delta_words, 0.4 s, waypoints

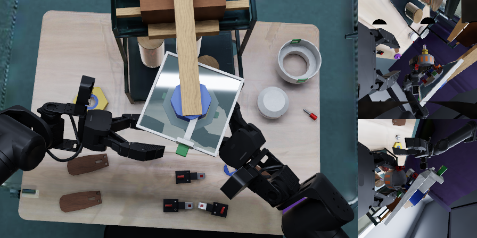R 25 902 228, -70 9 71, 50 -64 58, 72. L -33 968 150, 98 19 -12, 5 -72 -69, 83. Camera 1206, 0 98 20, 100 0 0

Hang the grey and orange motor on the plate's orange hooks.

R right 2 up 6 away 6 tipaway 0 close 14 L close 1
